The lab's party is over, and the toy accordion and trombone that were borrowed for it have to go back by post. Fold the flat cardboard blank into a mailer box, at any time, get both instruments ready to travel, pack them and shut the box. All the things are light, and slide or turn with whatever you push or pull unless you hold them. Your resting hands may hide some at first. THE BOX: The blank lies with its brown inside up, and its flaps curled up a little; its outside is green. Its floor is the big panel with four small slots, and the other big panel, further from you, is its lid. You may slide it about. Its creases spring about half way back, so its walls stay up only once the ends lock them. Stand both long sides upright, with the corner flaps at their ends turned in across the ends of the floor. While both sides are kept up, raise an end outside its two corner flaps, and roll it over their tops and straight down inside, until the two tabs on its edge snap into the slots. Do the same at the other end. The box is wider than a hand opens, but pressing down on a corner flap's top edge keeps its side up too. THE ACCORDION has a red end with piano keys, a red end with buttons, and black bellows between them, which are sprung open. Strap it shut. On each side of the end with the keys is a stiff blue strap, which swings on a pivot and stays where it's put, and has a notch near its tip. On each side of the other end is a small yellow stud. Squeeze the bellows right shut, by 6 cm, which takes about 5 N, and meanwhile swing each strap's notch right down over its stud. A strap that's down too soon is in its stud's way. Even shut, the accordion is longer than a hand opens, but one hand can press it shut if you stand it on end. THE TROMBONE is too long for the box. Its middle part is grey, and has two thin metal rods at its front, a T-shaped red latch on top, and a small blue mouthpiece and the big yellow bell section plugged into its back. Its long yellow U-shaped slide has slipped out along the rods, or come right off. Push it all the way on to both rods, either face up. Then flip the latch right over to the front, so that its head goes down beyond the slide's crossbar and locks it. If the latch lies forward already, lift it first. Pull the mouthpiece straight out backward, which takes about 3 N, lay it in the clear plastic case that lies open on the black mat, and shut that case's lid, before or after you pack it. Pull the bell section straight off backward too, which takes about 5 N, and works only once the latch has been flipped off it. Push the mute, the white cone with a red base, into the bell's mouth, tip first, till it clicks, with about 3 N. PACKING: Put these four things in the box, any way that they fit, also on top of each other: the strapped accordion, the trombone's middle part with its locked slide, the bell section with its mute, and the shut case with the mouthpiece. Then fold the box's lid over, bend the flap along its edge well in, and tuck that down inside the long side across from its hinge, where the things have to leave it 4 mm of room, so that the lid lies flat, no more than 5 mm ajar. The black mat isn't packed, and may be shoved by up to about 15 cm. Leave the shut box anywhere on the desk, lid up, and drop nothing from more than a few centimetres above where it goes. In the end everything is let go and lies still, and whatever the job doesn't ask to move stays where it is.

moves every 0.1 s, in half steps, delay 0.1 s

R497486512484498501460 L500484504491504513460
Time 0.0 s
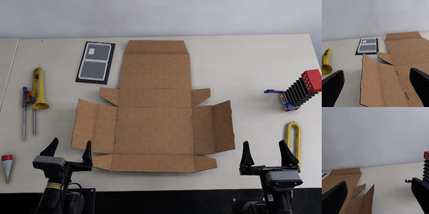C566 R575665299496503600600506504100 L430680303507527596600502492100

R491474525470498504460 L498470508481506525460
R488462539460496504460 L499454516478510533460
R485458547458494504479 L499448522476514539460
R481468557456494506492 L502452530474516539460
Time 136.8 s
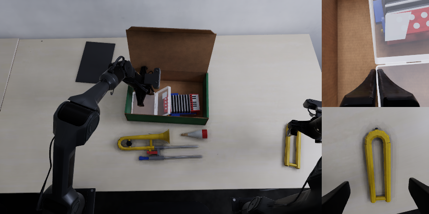C566 R628706314501600499597499475091 L490720364541591506493510401003

L496506500
L496506500
L496506500
L496504502
L498504500
hold
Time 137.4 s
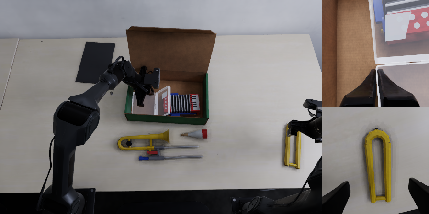C566 R628706314501600499597499475091 L490720364542591506494509401003

hold
hold
R510508528492500500483
R517516555482500503483 L502502500
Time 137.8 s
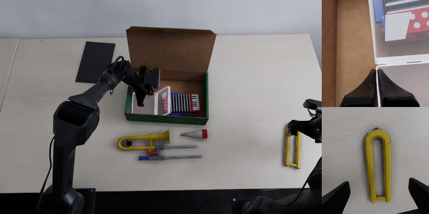C566 R628706314501600499597499475086 L490720364542591506494509401003

R519518561480500503492
R508538536480498505500 L504502500
R503552512484498505500 L506504500
R500550502488500505500 L506504500
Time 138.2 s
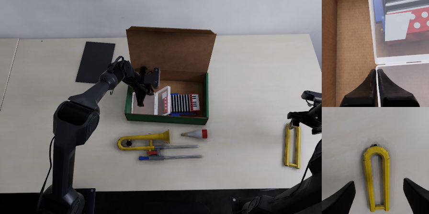C566 R631712322498599489597499476074 L490720364542591505494509401003

R500544500492500504500 L508504500
R502538504 L510504499
R504534504 L510504499
R504532504498498500500 L510502497
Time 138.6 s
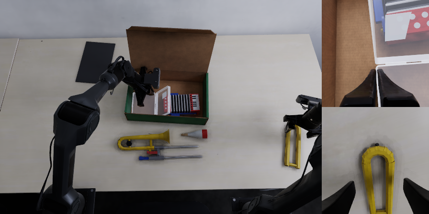C566 R630717321496599484597500475074 L490720364542591505494508401003

R502530500 L510502497
R500526498 L508502500
R500524498 L508502500
R500526498 L508502500
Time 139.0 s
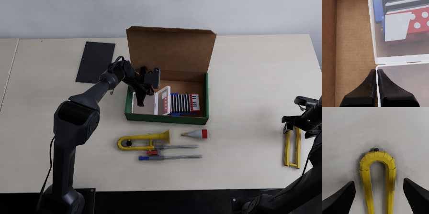C566 R630721321496599484597500476074 L490721364542591505494508400002

R500526498 L506502500
R500522498 L506502500
R500514498 L504500500
R502510500 L504500500
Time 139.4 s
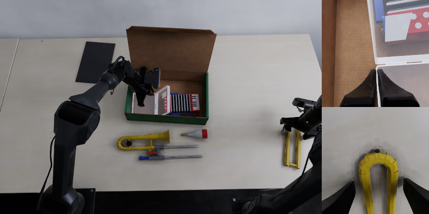C566 R630723321496599484597500476074 L490721364542591505495508400002

R502508500 L504498500
R502508500
R502508500
R500506500
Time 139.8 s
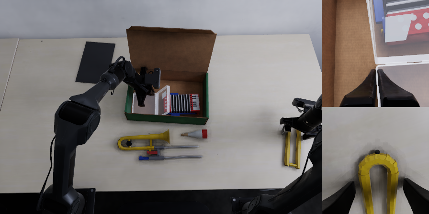C566 R630724321496599484597500476074 L490721364542591505495508400002

hold
hold
hold
R500500500500502500460 L500498500500502500514
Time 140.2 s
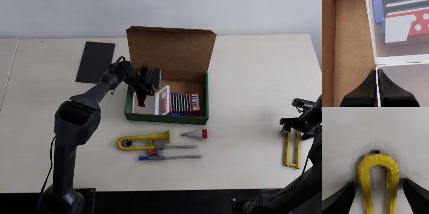C566 R630724320496599483597500476074 L491721364542591505495508400002

R500500500500502500460 L500498500500502500514
R500500500500500500460 L500498500500500500509
R500500500500500500460 L498496502
R500500500500500500460 L498496502
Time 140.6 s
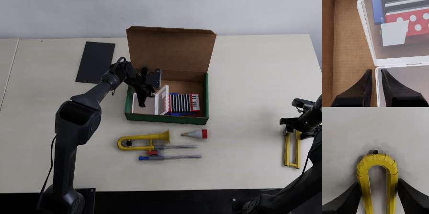C566 R630724320496599483597500476055 L491722364542591505495508400014

R500500500500500500460 L498496502
L494476498
L490456497
R500492500 L489438477500502498500
R500484500 L491426454500502494500
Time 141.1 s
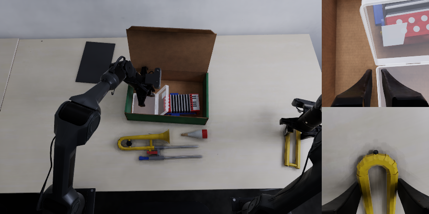C566 R630724320496599483597500476055 L491719364542591506494509401014

R500478500 L491432442
R474472495504512500490 L488442433498502494500
R445466489506524500490 L488446427498502494500
R429468486506530500490 L488450429500500492500
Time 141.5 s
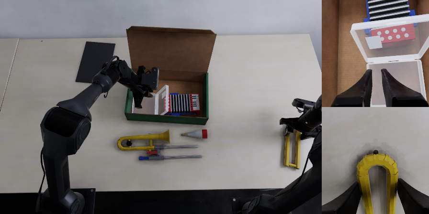C566 R629723319496599483596499473055 L489708356544590507494510401014

R425476490506534500490 L486458425500498492500
R427480492508536500490 L486464421500498492500
R434482494508534500490 L486470425500498494500
R438484493508534500490 L488482421500496494500
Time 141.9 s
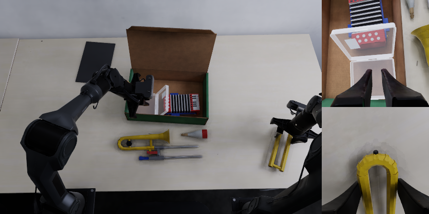C566 R617720316494599486590499457055 L486701344546588506495510401014

R438486493506536502490 L489494416500494496500
R442488493506534502490 L491500416498494496500
R444490493506536502490 L493510418496494498500
R444492493506536502490 L493518416496494498500
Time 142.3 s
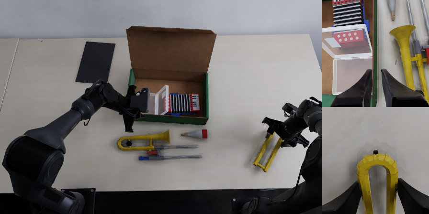C566 R607719314492599488581499441055 L484699331547588507497510401014

R446492495506536502490 L496522420494494498500
R448494495506536502490 L496528420492492500500
R448494493504536502490 L498532420490492503500
R452496493504534502490 L498534424490492503500
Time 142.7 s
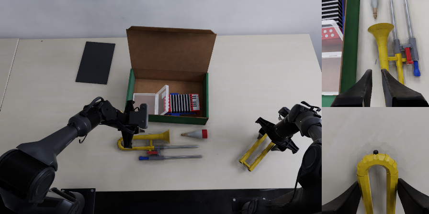C566 R599719311490599491568500427055 L483703318546589506499507400014

R452496493504536502490 L496538424488490505500
R454496493504536502490 L496540422488490507500
R456496494502536504490 L496540424488490507500
R451498491502540504490 L495526450492492504500
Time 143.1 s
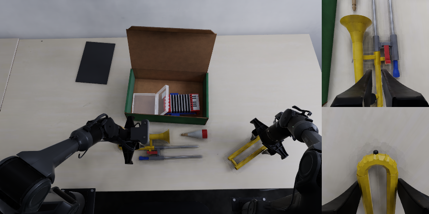C566 R591719309488599493551500414055 L483710304542591502502501400014

R445500489502546504490 L497510476496494500500
R441502487500550504490 L498502492498494498500
R443502487500550504490 L498500494
R460500492500536504490 L498500492
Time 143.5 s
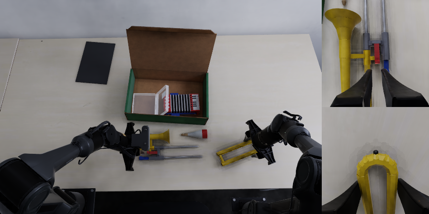C566 R583720306486599495531499405055 L483712302541591501503500400014

R466500494502532504490 L496500492
R468498494502530502490 L498500494
R468500494500530502490 L498500496
R474498497500526502490
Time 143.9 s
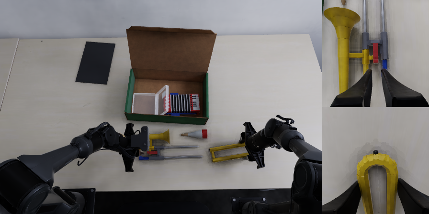C566 R578721305485599497514499401055 L482712301542591501504500400014

R482502499502516502490
R486506501502508502490
R488506503
R488508503
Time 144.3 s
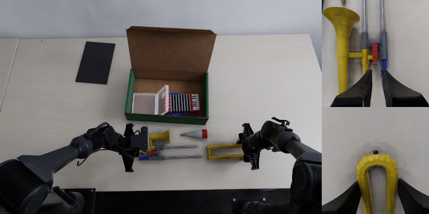C566 R576722304485599498506499400055 L482712301542591501504499400014

R488514499
R488514497
R490510499
R492504498
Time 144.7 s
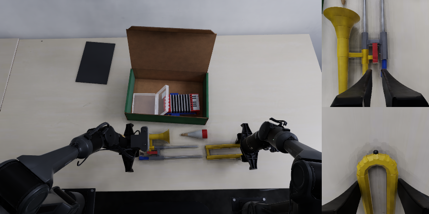C566 R575724304485599499505499400055 L482712301542591501505499400014

R494504498
R494504498
R494504498
R496502498
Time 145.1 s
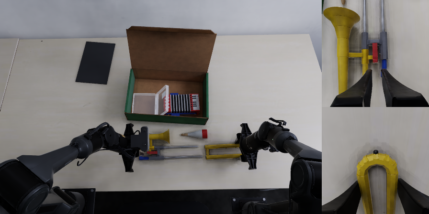C566 R574724305485599499505499400055 L482712301542591501505499400014

R498502496
hold
hold
R496500498 L502516502500500500491
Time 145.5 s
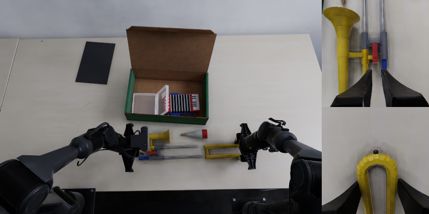C566 R574724305484599499504499400055 L482712301542591501505499400014

R494498498 L502530506500500500491
R490498499500502500490 L504538506
R490498499 L502542506
R486498499 L502538504
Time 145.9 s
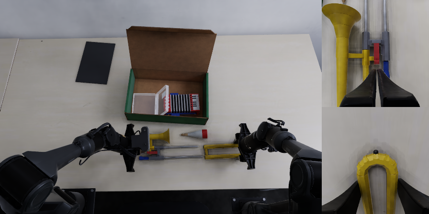C566 R573724305484599499505500400055 L483715301543590502506499400002

R482498499 L504534502
R478498497 L502524500
R476498497 L500516496
R478498497 L500512494
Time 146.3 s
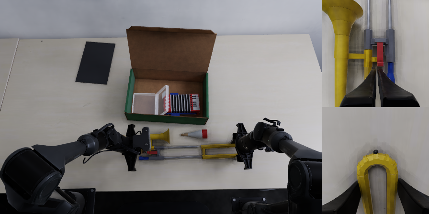C566 R570724305485599499505500400055 L483718302543590503507500400002

R478498497 L500510494
R476498497 L500510496
R474498497 L498510496
R472498498 L498508498
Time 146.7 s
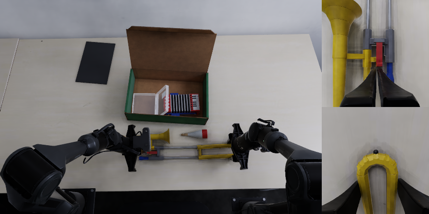C566 R567724305485599499505500400055 L483719302542591503506500400002

R472498498 L500504498
R476498499
R480496499
R482498499
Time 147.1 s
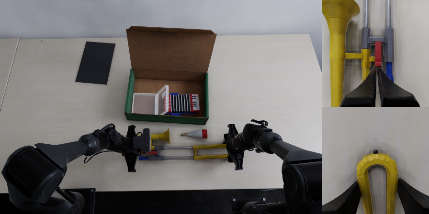C566 R562724304485599499505500400055 L483720302542591502505500400002

R482498501
R482498501
R484496501
R490498503
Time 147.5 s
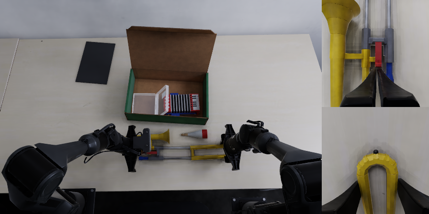C566 R560724304485599499505500400055 L483720302542591502505500400002

R494498502
R496498504
R496498502
R496496502
R498498504
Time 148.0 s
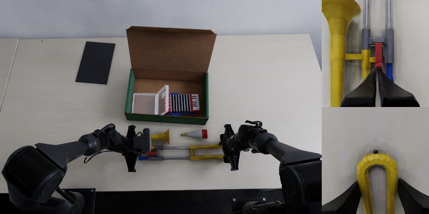C566 R559724304485599499504500400055 L483720302542591502505500400002

R498498504
R498498506
R498498504
R500498504
R500498504
R500498504
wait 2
